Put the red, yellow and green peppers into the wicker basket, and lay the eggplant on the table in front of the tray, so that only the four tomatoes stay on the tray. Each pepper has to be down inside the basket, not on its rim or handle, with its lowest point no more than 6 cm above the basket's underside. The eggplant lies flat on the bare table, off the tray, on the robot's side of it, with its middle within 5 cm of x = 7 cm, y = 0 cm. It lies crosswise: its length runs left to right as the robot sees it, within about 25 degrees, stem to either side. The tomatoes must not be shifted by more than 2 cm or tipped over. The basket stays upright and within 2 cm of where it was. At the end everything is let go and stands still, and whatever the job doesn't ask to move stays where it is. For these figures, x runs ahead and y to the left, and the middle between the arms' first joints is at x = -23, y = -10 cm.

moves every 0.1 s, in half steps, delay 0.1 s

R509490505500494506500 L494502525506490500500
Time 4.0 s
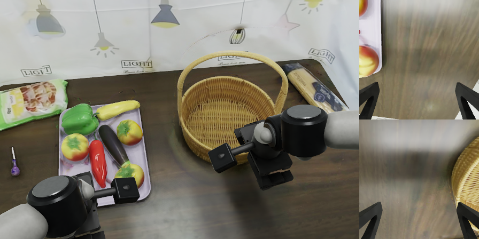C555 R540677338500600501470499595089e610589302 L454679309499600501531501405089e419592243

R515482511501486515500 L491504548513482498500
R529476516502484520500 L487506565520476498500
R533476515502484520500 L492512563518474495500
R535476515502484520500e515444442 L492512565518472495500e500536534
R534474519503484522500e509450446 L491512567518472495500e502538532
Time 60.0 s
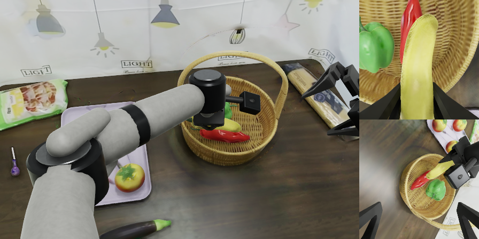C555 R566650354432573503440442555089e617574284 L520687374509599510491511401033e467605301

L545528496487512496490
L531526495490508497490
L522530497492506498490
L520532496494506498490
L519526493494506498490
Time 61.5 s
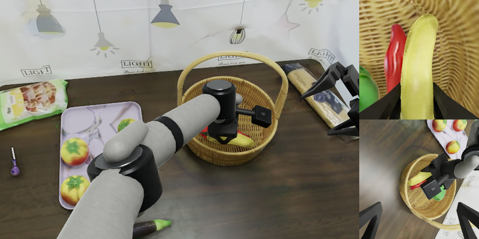C555 R566650354432573503440442555089e617574285 L528701373513599499485501401034e481613303

L504498499500502500509
L504498499
L504498499
L504498499
hold
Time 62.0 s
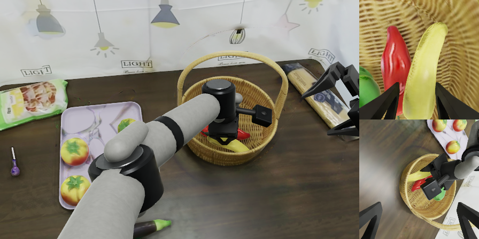C555 R566650354432573503440442555089e617574285 L529701373513599499485501401042e481613303

hold
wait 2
L499474497
L497448495503502499500
L482414492
L458402487502498501500
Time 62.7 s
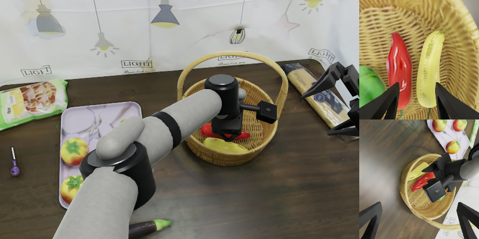C555 R566650354432573503440442555089e617574285 L531692372516599500482503402042e475609302

L436408477502496501508
L431420465500496500508
L434432458497496503533
L437436454496496505529
L452444459497498503529
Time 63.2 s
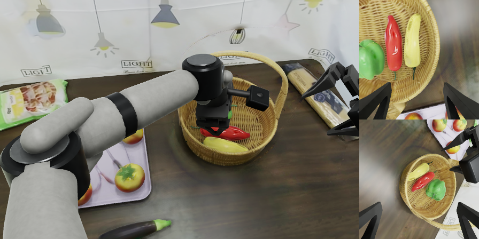C555 R566650354432573503440442555089e617574285 L519671364515599501483504402075e459596297

L459454466497498503515
L473476481497496503508
L486492491
L495502496
L497502495
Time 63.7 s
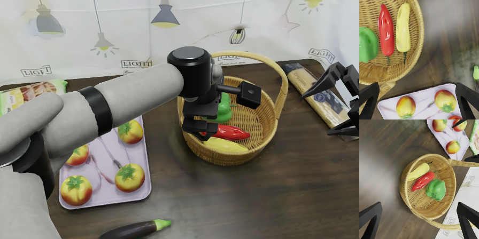C555 R566650354432573503440442555089e617574285 L514664360513599501483503401089e453589294

L497502495
L497502497
hold
hold
hold
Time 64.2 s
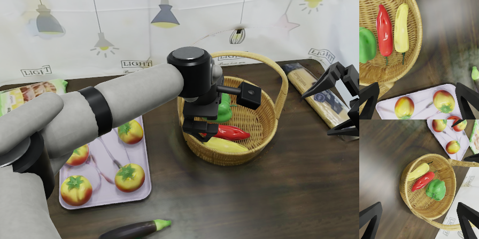C555 R566650354432573503440442555089e617574285 L514665359514599500484502401089e453589294

hold
hold
hold
hold
hold
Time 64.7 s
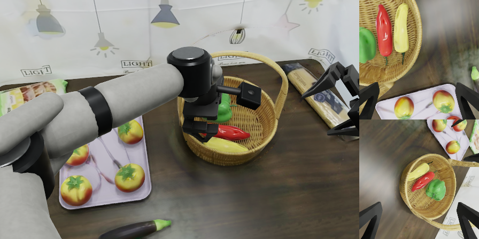C555 R566650354432573503440442555089e617574285 L514665359514599500484502401089e453589294

hold
hold
hold
hold
hold
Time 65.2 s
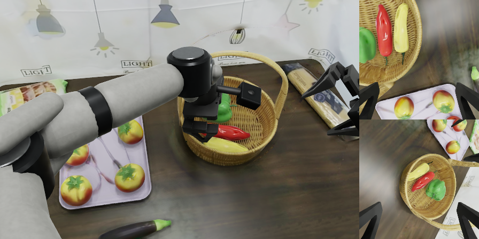C555 R566650354432573503440442555089e617574285 L514665359514599500484502401089e453589294

done
